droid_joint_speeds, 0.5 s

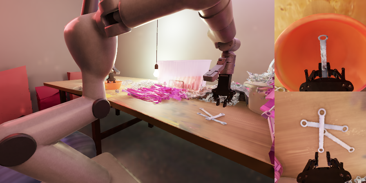R joints 110 72 -133 -76 -58 -68 17, 387 -493 64, 0 0 -100, 11 99 0, 22. L joints -95 66 119 -72 -9 -2 -66, 407 488 33, 1 0 -100, -100 7 -1, 13. Camera -311 -681 244, 66 72 -20, 74 -67 0

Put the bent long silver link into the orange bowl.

[0.00, 0.00, 0.00, 0.00, 0.00, 0.00, 0.00, 0.69, 0.04, -0.02, 0.01, 0.02, -0.01, -0.01, 0.04, 1.00]
